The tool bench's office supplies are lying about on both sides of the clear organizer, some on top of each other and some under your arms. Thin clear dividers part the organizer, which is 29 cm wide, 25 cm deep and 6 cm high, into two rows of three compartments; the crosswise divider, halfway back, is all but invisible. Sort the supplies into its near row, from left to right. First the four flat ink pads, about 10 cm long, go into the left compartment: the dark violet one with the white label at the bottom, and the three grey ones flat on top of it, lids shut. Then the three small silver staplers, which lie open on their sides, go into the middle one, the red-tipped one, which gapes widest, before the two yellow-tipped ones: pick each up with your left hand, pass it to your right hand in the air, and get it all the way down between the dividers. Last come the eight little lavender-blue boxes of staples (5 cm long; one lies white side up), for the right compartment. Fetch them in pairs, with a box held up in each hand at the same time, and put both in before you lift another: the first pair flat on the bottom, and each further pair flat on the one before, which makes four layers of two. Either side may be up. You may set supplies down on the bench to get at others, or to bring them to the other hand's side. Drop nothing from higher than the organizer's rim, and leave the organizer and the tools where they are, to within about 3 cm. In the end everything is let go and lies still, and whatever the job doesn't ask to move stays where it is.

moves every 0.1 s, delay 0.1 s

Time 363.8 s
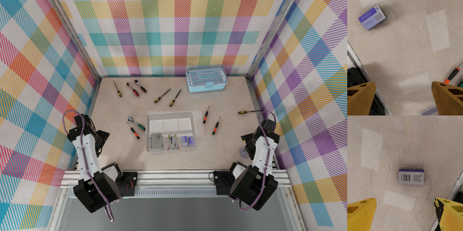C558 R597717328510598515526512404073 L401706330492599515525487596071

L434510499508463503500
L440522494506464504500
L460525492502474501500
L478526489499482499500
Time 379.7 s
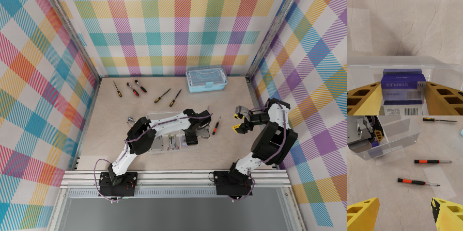C558 R576698357429566522530501595065 L522722343508600500509499400050

hold
L500500500500501500514
L500500499500501500507
hold
hold
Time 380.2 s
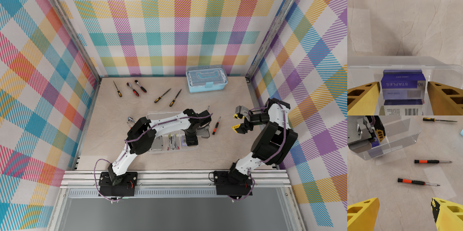C558 R576698357429566522530501595065 L522722343508600500509499400057

hold
hold
hold
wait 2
L498492499500501498500
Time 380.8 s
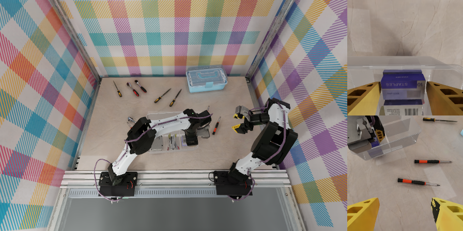C558 R576698357429566522530501595065 L522722343508600500509499400057

L497483498501500496500
L498469500503500491500
L500455501504501486500
L494433503506502475500
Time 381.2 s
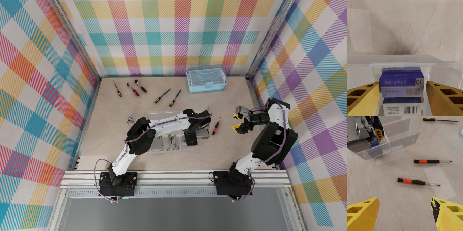C558 R577698357429567522530501595065 L521720342509600500507500400057

L488418505507504466500
L464430502505506465500
L448445505505506465500
L435468501502508470505
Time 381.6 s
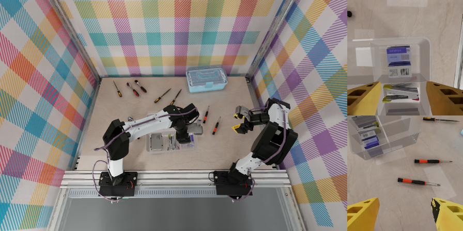C558 R577698357429567522530501595065 L507701340535594502504500400057

L432481497501510473505
L432485491500511474506
L430487484499512474500
L431484483501512473500
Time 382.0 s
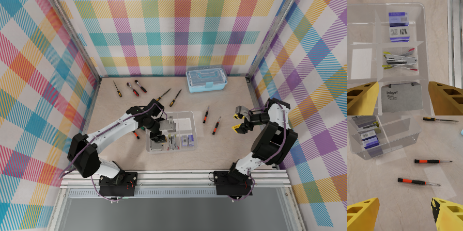C558 R577698357429567522530501595065 L483699340550586498503496400063

L431484481501512473500
L435485487502510476500
L439486492503509479500
L453492496502506485505
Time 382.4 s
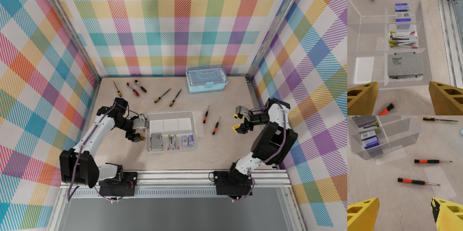C558 R577698357429567522530501595065 L454697342568573499502496400064

L464495502502503491505
L483493500503503494500
L495491497503502495500
L501491495501501496500
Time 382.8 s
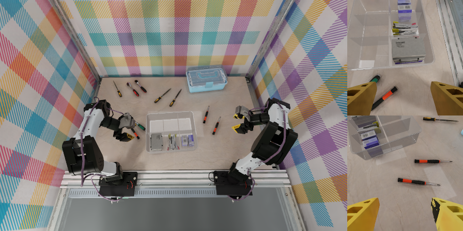C558 R577698357429567522530501595065 L445697344571570498499498400068

L502491495500499496500
L502492496499498496500
L502492496499498496500
L501492497499498496500
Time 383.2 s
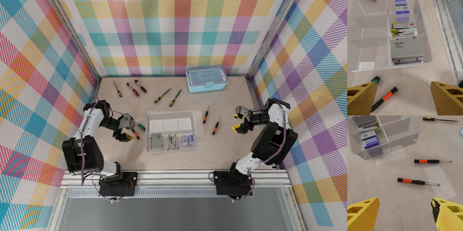C558 R577698357429567522530500595065 L445697343572569497498498400068

L501494498500498497500
L501495499
L501497499
hold
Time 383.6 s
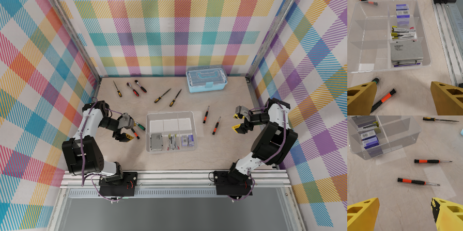C558 R577698357429567522530500595065 L445696342574567498499497400068

hold
hold
hold
hold
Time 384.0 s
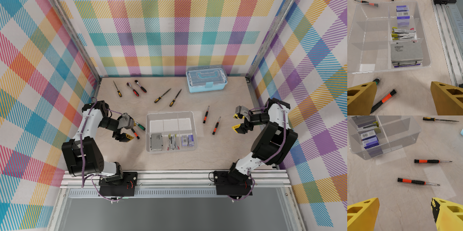C558 R577698357429567522530500595065 L445695342574567498499498400068

hold
hold
hold
hold
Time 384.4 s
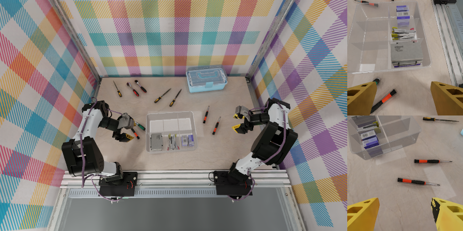C558 R577698357429567522530500595065 L445695342574567498500498400068

hold
hold
hold
hold
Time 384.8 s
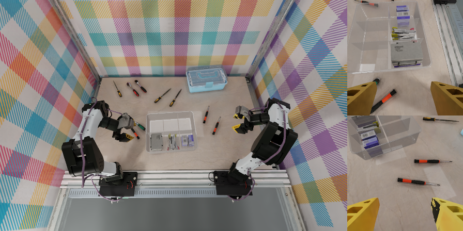C558 R577698357429567522530500595065 L445695342574567498500498400068

hold
hold
hold
hold
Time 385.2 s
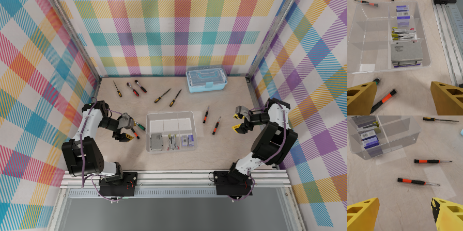C558 R577698357429567522530500595065 L445695342574567498500498400068

done
